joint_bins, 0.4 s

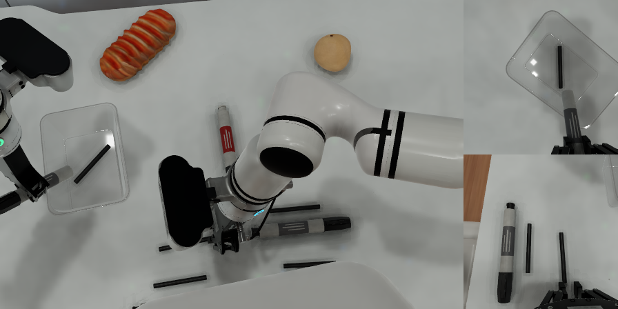R joints 61 111 40 69 -117 65 -29, 272 28 32, -3 26 -97, 100 10 0, 15. L joints -54 -83 127 67 -72 -89 8, 341 267 106, -10 10 -99, -70 -71 0, 18. Camera 97 22 774, 36 -4 -93, -11 -99 0

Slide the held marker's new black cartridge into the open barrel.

129 136 127 116 127 123 125 61 128 128 128 128 128 128 128 0
